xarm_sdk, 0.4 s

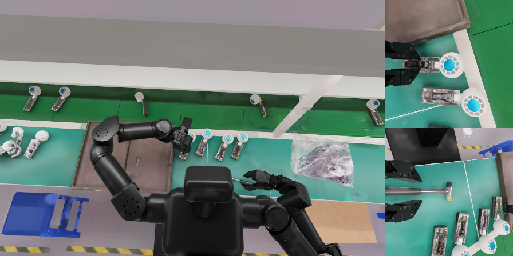R 175 -248 57, 13 48 -87, 97 -26 0, 43. L 341 89 60, 0 0 -100, -32 -95 0, 17. Camera -33 44 1276, 39 0 -92, 3 -100 1
right.set_servo_cartesian([174.9, -247.9, 56.8, -179.9, -30.0, 74.9])
right.set_gripper_position(338)
left.set_servo_cartesian([341.0, 88.7, 60.2, -180.0, 0.2, -18.5])
left.set_gripper_position(135)

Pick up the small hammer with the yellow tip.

right.set_servo_cartesian([174.7, -248.0, 56.8, -179.8, -30.1, 74.8])
right.set_gripper_position(330)
left.set_servo_cartesian([341.6, 87.3, 57.0, -180.0, 0.1, -18.4])
left.set_gripper_position(27)
